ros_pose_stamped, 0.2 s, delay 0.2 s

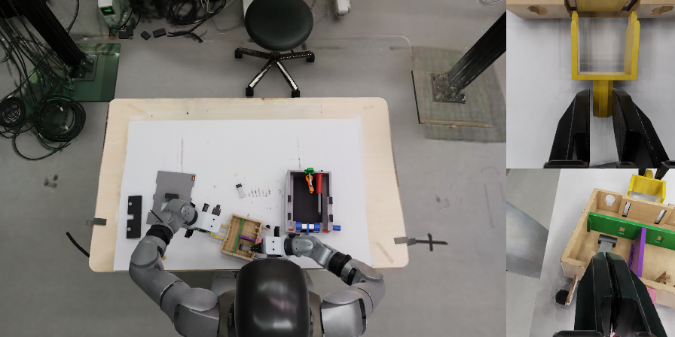R 160 25 42, 1 88 -48, 100 0 2, 0. L 227 164 19, -13 -37 -92, -96 29 2, 14. Camera 65 38 1115, 31 -1 -95, -1 -100 1
right_pose: {position: {x: 0.1596, y: 0.0250, z: 0.0416}, orientation: {x: -0.604, y: -0.614, z: -0.367, w: 0.353}}
right_gripper: {position: 0.0000}
left_pose: {position: {x: 0.2265, y: 0.1639, z: 0.0187}, orientation: {x: 0.585, y: -0.786, z: 0.111, w: 0.164}}
left_gripper: {position: 0.0137}

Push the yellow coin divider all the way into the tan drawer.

right_pose: {position: {x: 0.1551, y: 0.0164, z: 0.0301}, orientation: {x: -0.619, y: -0.614, z: -0.346, w: 0.347}}
left_pose: {position: {x: 0.2269, y: 0.1604, z: 0.0144}, orientation: {x: 0.589, y: -0.784, z: 0.112, w: 0.160}}
left_gripper: {position: 0.0000}
